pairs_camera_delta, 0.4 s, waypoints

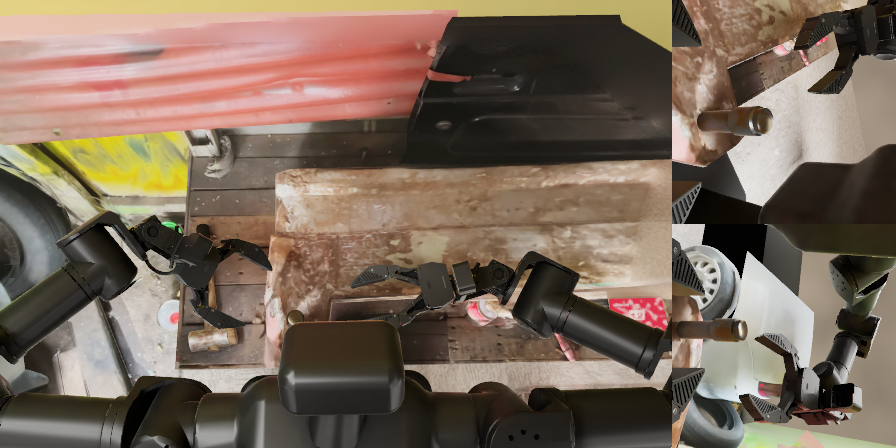R 41 149 1007, -96 24 13, -20 -94 28, 65. L -137 145 1031, 77 49 41, -41 87 -27, 108. Camera 1297, 0 -34 -94

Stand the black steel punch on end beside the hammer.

R: position x=+0 y=+0 z=+0 rotation rx=+0.0 ry=+0.1 rz=+0.0 grip=+1 | L: position x=+12 y=+7 z=-29 rotation rx=-3.4 ry=+3.2 rz=-2.9
